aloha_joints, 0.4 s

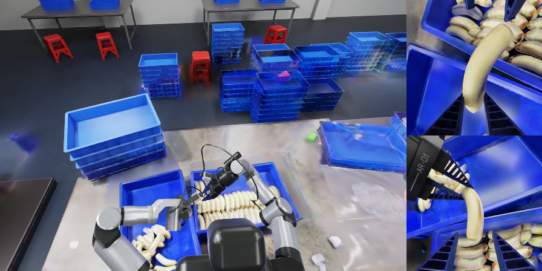R joints -76 -30 33 -58 -98 86 -134, 447 43 206, -15 74 -65, 96 -5 -27, 50. L joints -103 74 -98 -131 54 57 55, 421 142 169, 55 -17 -82, -77 -48 -42, 28. Camera -111 71 1253, 70 -4 -71, -7 -100 -1
[-1.801, 1.298, -1.711, -2.288, 0.949, 0.988, 0.958, 0.27, -1.335, -0.521, 0.578, -1.017, -1.714, 1.507, -2.336, 0.48]

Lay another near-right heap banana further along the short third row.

[-1.801, 1.298, -1.711, -2.288, 0.949, 0.988, 0.958, 0.14, -1.327, -0.446, 0.622, -1.003, -1.667, 1.442, -2.320, 0.50]
